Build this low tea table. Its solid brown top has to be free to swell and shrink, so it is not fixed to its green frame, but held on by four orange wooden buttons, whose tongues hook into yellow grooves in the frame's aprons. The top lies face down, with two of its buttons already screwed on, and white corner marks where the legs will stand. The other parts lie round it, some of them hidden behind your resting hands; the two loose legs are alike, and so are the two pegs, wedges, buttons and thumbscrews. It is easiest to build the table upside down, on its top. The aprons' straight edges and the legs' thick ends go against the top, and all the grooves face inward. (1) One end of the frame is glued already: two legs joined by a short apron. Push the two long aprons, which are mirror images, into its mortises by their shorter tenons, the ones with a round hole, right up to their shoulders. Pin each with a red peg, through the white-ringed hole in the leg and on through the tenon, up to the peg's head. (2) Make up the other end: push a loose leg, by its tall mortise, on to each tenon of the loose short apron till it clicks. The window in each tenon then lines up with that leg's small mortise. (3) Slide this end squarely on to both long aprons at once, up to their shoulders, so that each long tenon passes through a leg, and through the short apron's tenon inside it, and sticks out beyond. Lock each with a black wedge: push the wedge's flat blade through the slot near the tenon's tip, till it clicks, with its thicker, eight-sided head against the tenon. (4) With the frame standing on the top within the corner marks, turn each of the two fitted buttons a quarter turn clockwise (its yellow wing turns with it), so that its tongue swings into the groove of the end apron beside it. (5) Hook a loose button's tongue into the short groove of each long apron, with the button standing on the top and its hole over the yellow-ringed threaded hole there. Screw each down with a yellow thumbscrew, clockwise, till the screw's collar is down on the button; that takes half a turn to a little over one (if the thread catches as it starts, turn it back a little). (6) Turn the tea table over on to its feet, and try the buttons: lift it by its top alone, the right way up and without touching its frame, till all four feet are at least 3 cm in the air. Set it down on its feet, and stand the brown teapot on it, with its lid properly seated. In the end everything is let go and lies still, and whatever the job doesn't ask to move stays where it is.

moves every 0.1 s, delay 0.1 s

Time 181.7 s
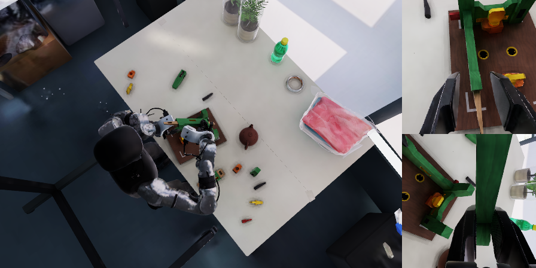C575 R498762334488563576525427564014e502747255 L471793338568566532540503408033e409782344

R502517483474486478490 L510520500496496503500
R502520483475486478490 L505509502
R502526484475486479490 L502502500
R502530484475486478490
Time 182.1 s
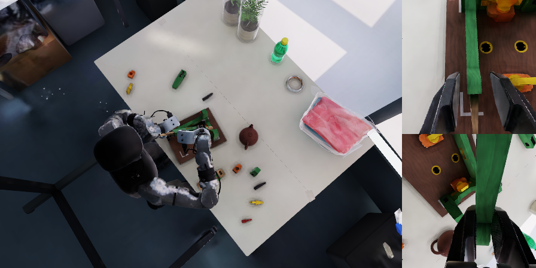C575 R496768328495586551492449585014e504741260 L473799338563571532545500411033e410782345

R503539486475486478490
R504546486475486477490e500495523
R505551490478488480490e499499523
R507554491482491483490 Le500496505
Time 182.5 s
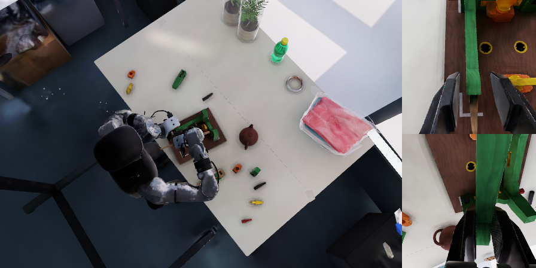C575 R494782324510597524463481591014e504741268 L473799338563571532545500411033e410782345

R508552494488495488490 Le500496506
R510545497493498491490
R510535500497501494490e497509510
R509529501499502496490e497506508
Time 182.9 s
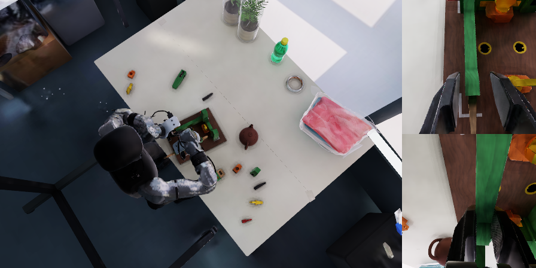C575 R493800321519597511453499588014e503745274 L473799338563571531545500411033e410781346

R509517500500502497490
R508507501501502498490
R507501501501502498490
R506499502501502498490
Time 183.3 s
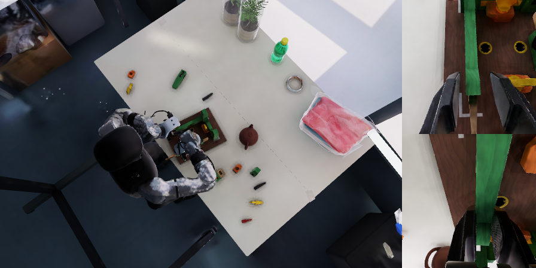C575 R494806321521597510454501589014e502747276 L473799338563571532545500411033e410781346

R506499502501502498490
R506499502
R505499501
R503499501
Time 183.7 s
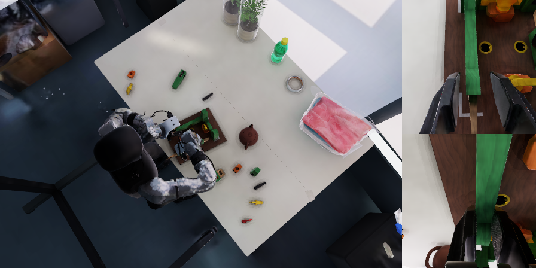C575 R495806321522597510454501589014e502747276 L473799338563571532545500411033e410781346

R502499501
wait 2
L505504503500499500500
L509507506501498499500
L508507507
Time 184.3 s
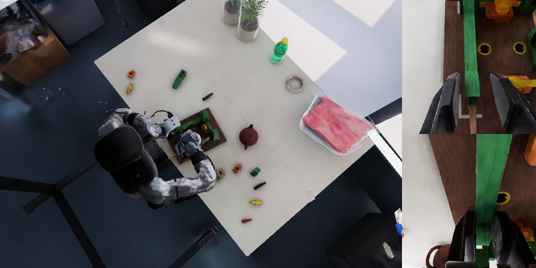C575 R496806322523597510455501589014e502747276 L474800338564570532545500411033e410781346

L507507505
L506507504
L506508504
L506507503
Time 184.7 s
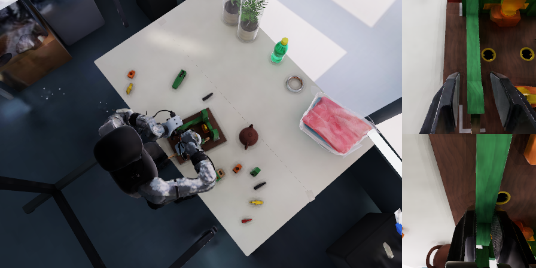C575 R496806322523597510455501589014e502747276 L477802340564570533546500411033e411781346

L506506503
L506506503
L506506503
L504504502
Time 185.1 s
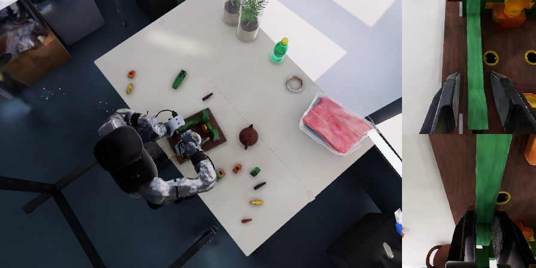C575 R496806322523597510455501589014e502747276 L478804341563570533546500411033e411781346

L502502501
hold
hold
L501501500500500500467
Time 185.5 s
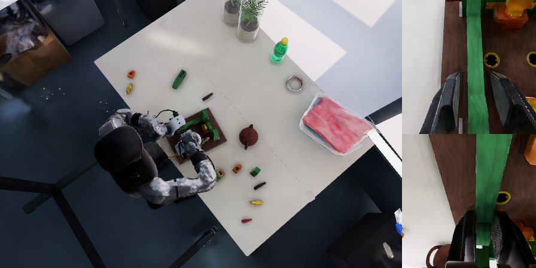C575 R496806322523597510455501589014e502747276 L479805341563570533546500411033e412781346

L501501500500500500467
L500500500500500500482
L500500499500500500487
L500500499500500500487
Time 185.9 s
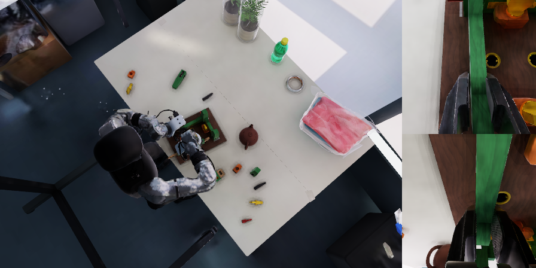C575 R496806322523597510455501589014e502747276 L479805342563570533546500411014e412781346

L500500499500500500487
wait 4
R502500500
R504501500499499499490
R506501501498499499490
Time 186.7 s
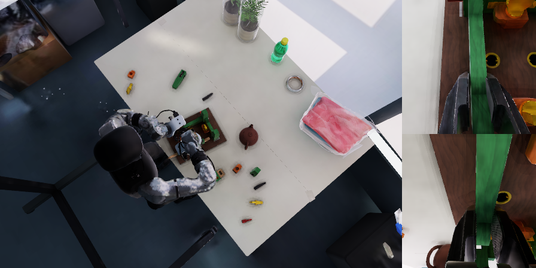C575 R496806322523597510455501589014e502747276 L479805341563570534546501411014e412781345

R506501501498498498490
R505501501498498498490
R505502500498497498490
R504501501
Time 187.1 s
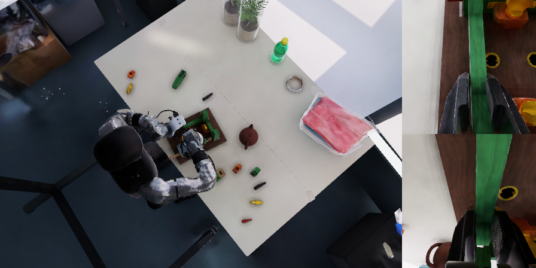C575 R498806322525597509454504589014e502746276 L479805341563570534546501411014e412781345

R502501500
hold
hold
hold
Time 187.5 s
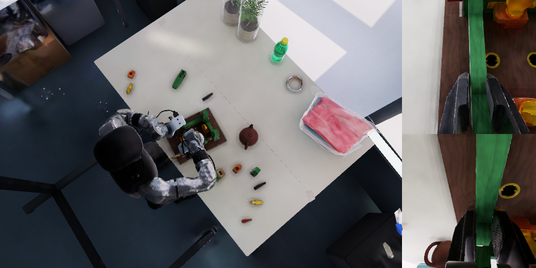C575 R499806322525596509453504588014e502746277 L479805341563570534546501411014e412781345

hold
R500502500
R501502500499501500490
R503502501
R505502501
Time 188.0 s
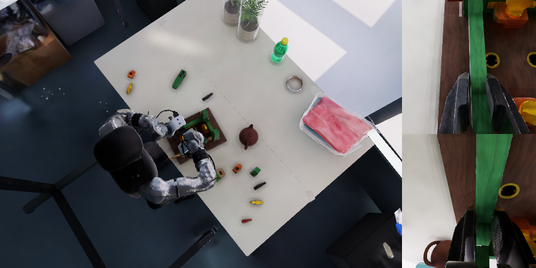C575 R499806322526596509452505588014e502746277 L479805341563570534546501411014e412781345

R506502501
R506502501
R507502501
R506502502
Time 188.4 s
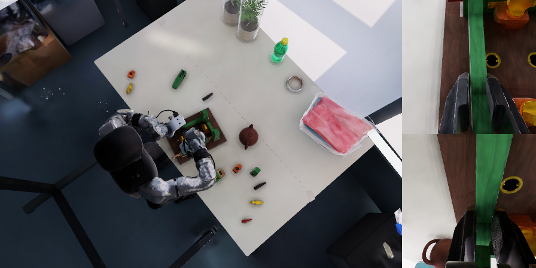C575 R501806323526596508452505588014e502746278 L479805342563570534547501412014e412781345

R504502501
R504502500
R500500500500500500490
hold
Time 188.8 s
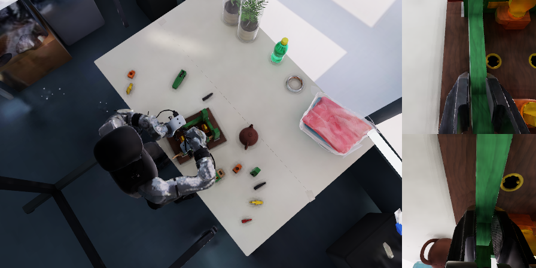C575 R501806324525596508451506587014e502745278 L479805342563570534548500412014e412781345

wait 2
R498500499
R495500497
R495500497
R493500497
R491501497
R491501497
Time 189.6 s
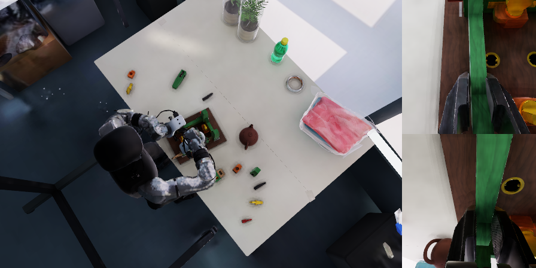C575 R500806323527596507452507588014e502746278 L479805341563570534546501411014e412781345

R493501498
R496500499
R498500499 L500500502
L500500502
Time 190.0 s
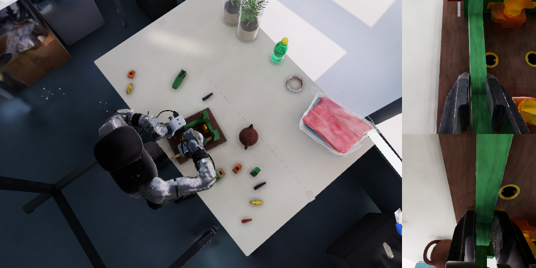C575 R499806322526596508451506587014e502746277 L479805341564570533546500411014e412781345

hold
hold
hold
hold
hold
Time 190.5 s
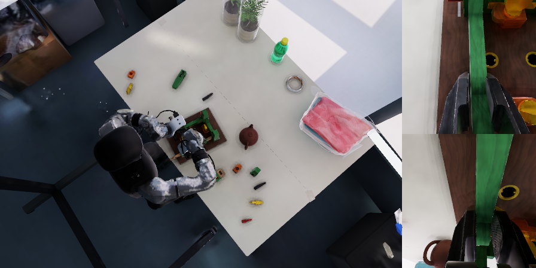C575 R499806322526596508451506587014e502746277 L479805341564570533546500411014e412781345

hold
R501500500500502500490
R502501499500504499490
R501501499500504499490
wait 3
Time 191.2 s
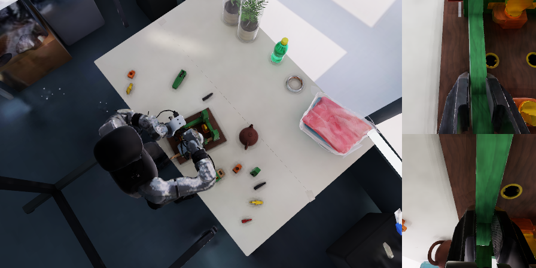C575 R499806322527596507455506589014e502746277 L479805341564570533546500411014e412781345

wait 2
R500501501
R500501502
R502501503
R503500504
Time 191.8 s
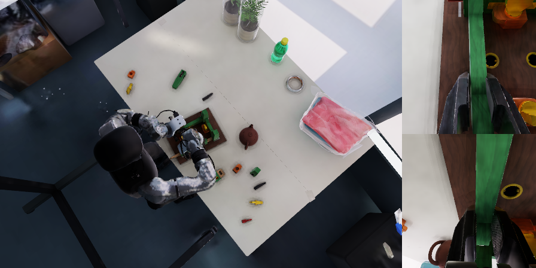C575 R499806322527596506455507589014e502746277 L479805341564570533546500411014e412781345

R505500505
R506500504
R508500503
R508500502
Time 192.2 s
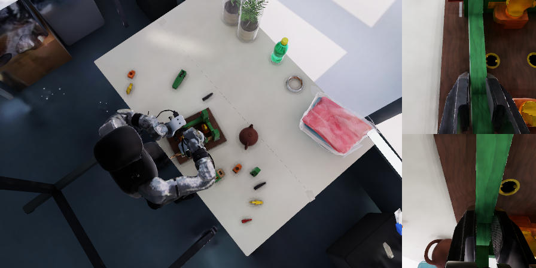C575 R500806323527596508454506588014e502746278 L479805342563570534547501412014e412781345

R507500500e500493502
R504500499e500494501
R503500499
R503500498
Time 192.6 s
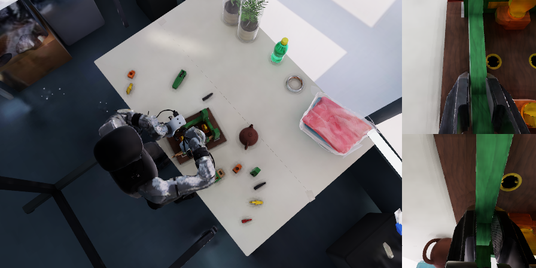C575 R501806324527596508454506588014e502745279 L479805342563570534547501412014e412781345

R503500499
R503500498
R503500498
R502500499
R500500497
R498500496
R497500495
R495500495
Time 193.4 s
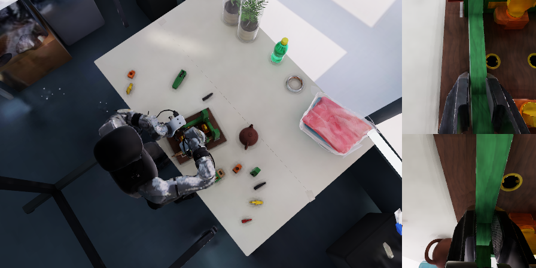C575 R501806323527596507455506589014e502745279 L479805342563570534546500411014e412781345

R493500495
R494500496
R496500496
R499500497
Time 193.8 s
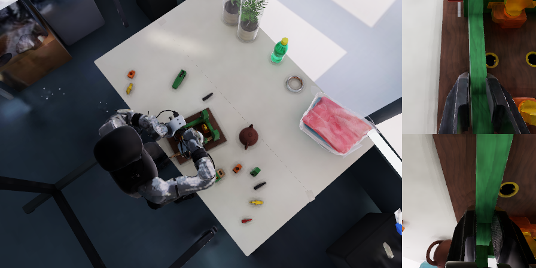C575 R499806323527596508455505589014e502745278 L479805341564570533546500411014e412781345

R500500498
R501500498
R501500498
R501500498
R501500498
R501500498
R501500498
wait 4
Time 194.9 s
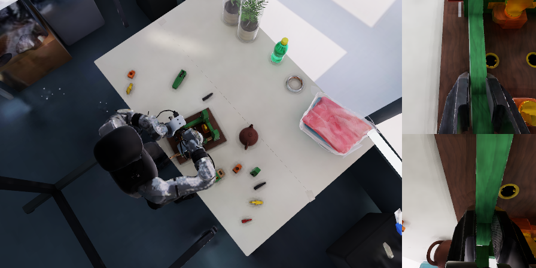C575 R499806322527596508455506589014e502745278 L479805341564570533546500411014e412781345

R501500499501499500490
R502500497
R502500499
hold
R499500502
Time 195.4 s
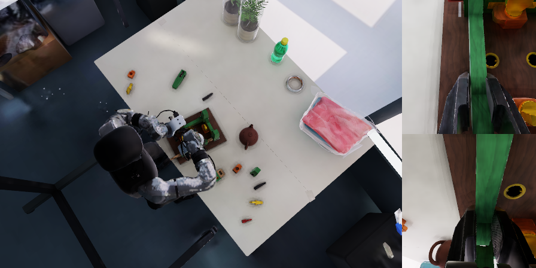C575 R499806321527596507454506589014e502745277 L479805341564570533546500411014e412781345

R499500502
R499500502
R499500502
R499500503
R498500505
R498500505
R498500505
R498500504
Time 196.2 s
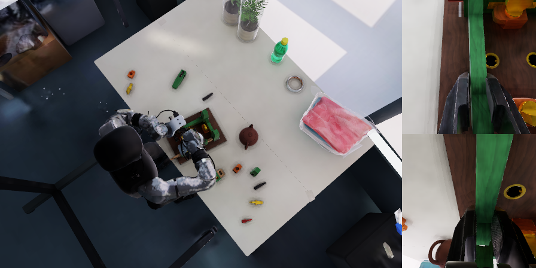C575 R499806321528596507454507589014e502745277 L479805341563570533546500411014e412781345

R497500504
R498500504
R498500504
R497500504
R497500504
R498500504
R498500504
R498500505
R498500505503500500490
R498500505
R498500505
R499500504
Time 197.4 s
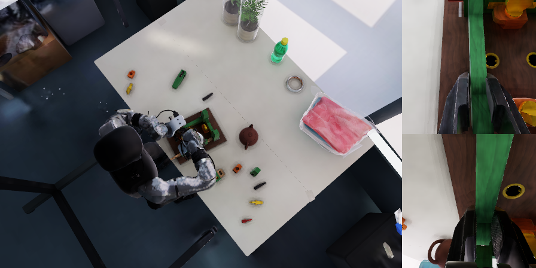C575 R499806321528596507454507589014e502745277 L479805341563570533546500411014e412781345

R499500504
R499500504
R499500504
R498500504
R498500503
R498500503
R499500504
R499500503
R500500503
R502500504
R504500505
R505500506
R506500505
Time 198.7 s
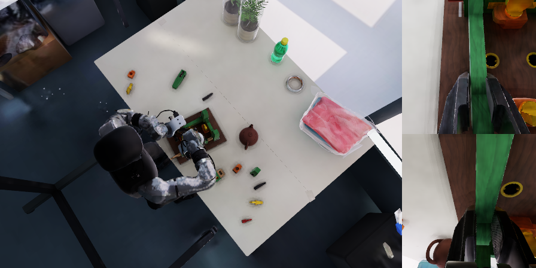C575 R500806322528596509453505588014e502745278 L479805341563570533546500411014e412781345

R506500504
R506500504
R504500503
R503500502
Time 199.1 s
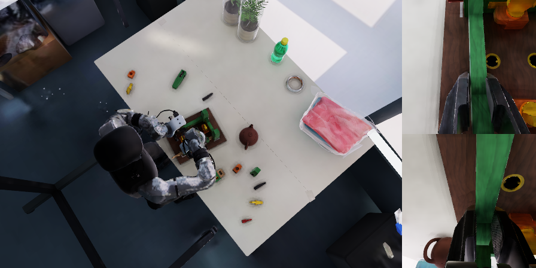C575 R501806323528596509453505588014e502745278 L479805342563570534547501412014e412781345

R503500501
R503500501
R503500501
R503500501
R502500501
R502500501
R500500500
R497500498
R496500498
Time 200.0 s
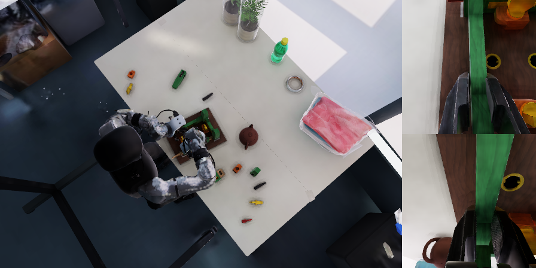C575 R501806324527596509453505588014e502745278 L479805342563570534547500412014e412781345

R495500497
R493500497
R493501497
R495500498
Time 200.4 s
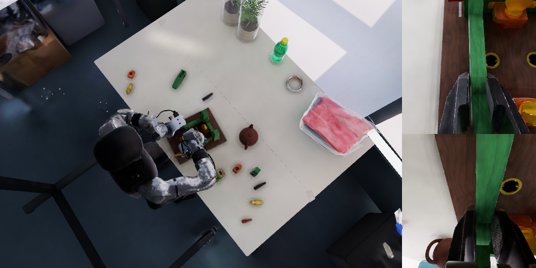C575 R500806323528596510454504589014e502745278 L479805341563570533546501411014e412781345

R498500498
hold
hold
hold
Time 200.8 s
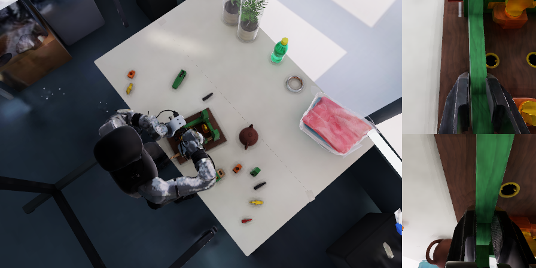C575 R499806322528596510454504589014e502745277 L479805341563570533546501411014e412781345

hold
R501500499500500499490
R501501498
R501501498
R501501499
R501501499
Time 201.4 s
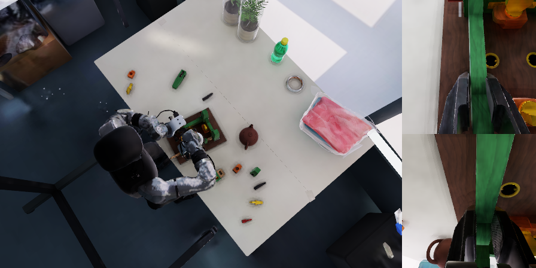C575 R499806322528595510454504589014e502745277 L479805341563570533546500411014e412781345

R501501499
R501501499
R501501499
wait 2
R502500499499499499490
R502500499
R504500500
R506500501
R507500502
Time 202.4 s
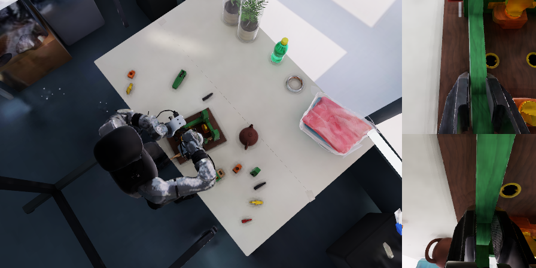C575 R499806322529595510452505588014e502745277 L479805341564570533546500411014e412781345

R507500503
R507501503
R507501504
R505500503
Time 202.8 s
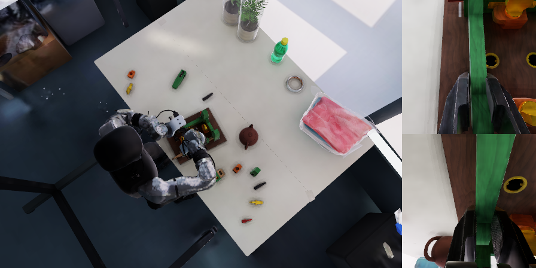C575 R501806323529595510451506587014e502745278 L479805341563570533546500411014e412781345

R504500502501503500490
R504501501501503500490
R504501501501503500490
R504500501501503500490
R504500501501503500490
R503500501501503500490
R504501501501503500490
R501501499501503500490
R498501498501503500490
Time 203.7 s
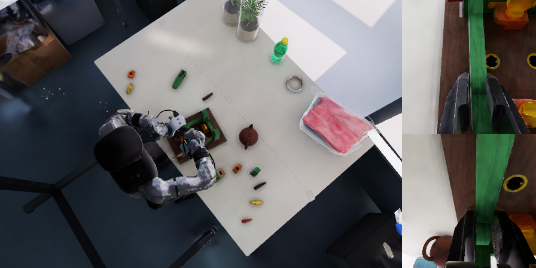C575 R502806323529595509451507587014e502744278 L479805342563570534547500412014e412781345

R497501498501503500490
R496501497
R493501496
R493501496
